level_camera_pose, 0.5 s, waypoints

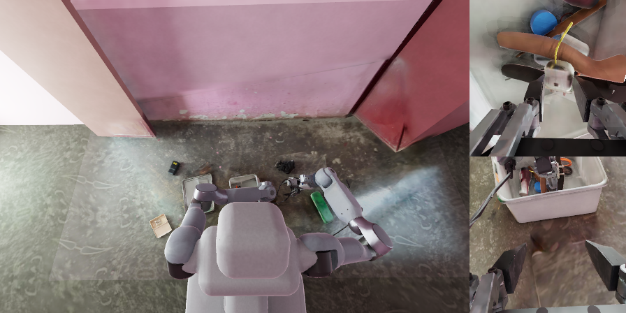R 267 1360 409, -56 83 4, 0 -5 100, 67. L 50 1485 425, -33 90 27, -94 -31 -13, 30. Camera 1550, -2 91 42, 100 2 0
R567840352444583504500495600067 L513871356467590527406469487030

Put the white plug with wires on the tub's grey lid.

R566840352444583505500495600068 L515863354472592529404474487000
